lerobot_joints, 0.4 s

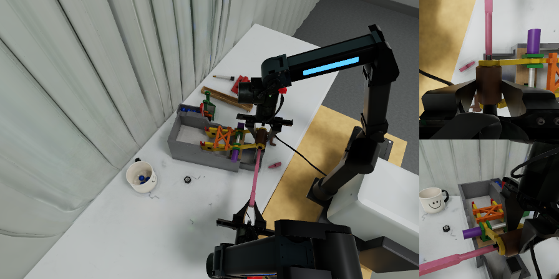R joints 29 114 93 -69 -13 101, 299 -27 169, -16 21 -97, 93 36 -8, 38. L joints 28 100 34 -57 74 -59, 216 185 168, 33 -91 -25, -93 -36 8, 14. Camera 192 420 874, 30 -42 -86, -83 -56 -1
{"right_j1.pos": 29.1, "right_j2.pos": 114.1, "right_j3.pos": 92.7, "right_j4.pos": -69.4, "right_j5.pos": -12.7, "right_j6.pos": 100.7, "right_grip.pos": 45, "left_j1.pos": 27.9, "left_j2.pos": 99.7, "left_j3.pos": 33.9, "left_j4.pos": -56.9, "left_j5.pos": 73.9, "left_j6.pos": -59.5, "left_grip.pos": 17}

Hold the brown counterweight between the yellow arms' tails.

{"right_j1.pos": 29.2, "right_j2.pos": 114.2, "right_j3.pos": 92.8, "right_j4.pos": -69.5, "right_j5.pos": -12.7, "right_j6.pos": 100.7, "right_grip.pos": 0, "left_j1.pos": 24.3, "left_j2.pos": 95.4, "left_j3.pos": 31.0, "left_j4.pos": -45.9, "left_j5.pos": 75.8, "left_j6.pos": -72.2, "left_grip.pos": 0}
